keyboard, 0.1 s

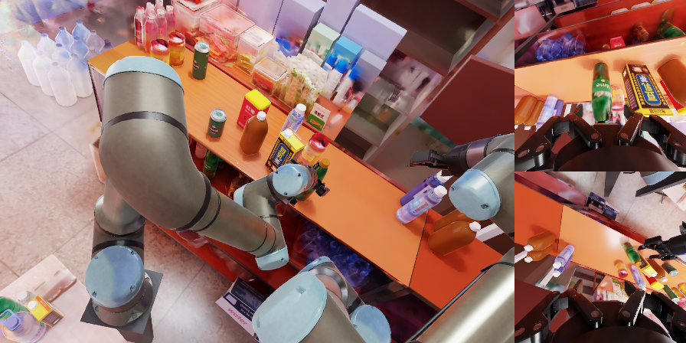R 594 506 458, 11 86 49, -99 3 16, 88. L 387 750 553, 53 64 55, -72 0 69, 87. Camera 1730, 21 79 57, 97 -26 0

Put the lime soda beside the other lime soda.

L> d7 f9 w8
